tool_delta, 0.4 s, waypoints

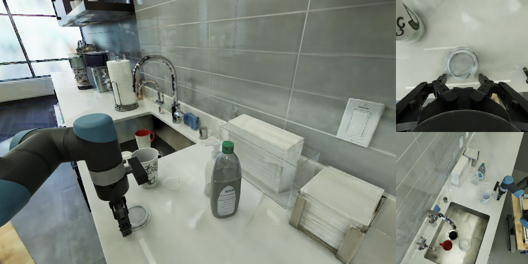R -217 450 364, 1 100 -1, 53 -1 -84, 85. Camera 461, -1 45 89, 100 2 0

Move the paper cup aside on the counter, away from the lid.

R506466440501524496501
